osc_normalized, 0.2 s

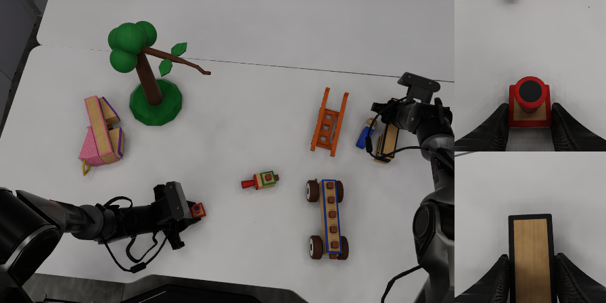R 570 -373 45, 50 -7 -86, -19 -98 -3, 31. L 258 82 16, 33 -61 -72, -87 -49 2, 31. Camera 108 -23 870, 34 5 -94, 15 -99 0

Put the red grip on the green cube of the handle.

[0.000, 0.005, 0.017, 0.002, 0.000, 0.008, 0.60, 0.001, 0.002, 0.005, 0.000, 0.000, 0.000, 0.61]
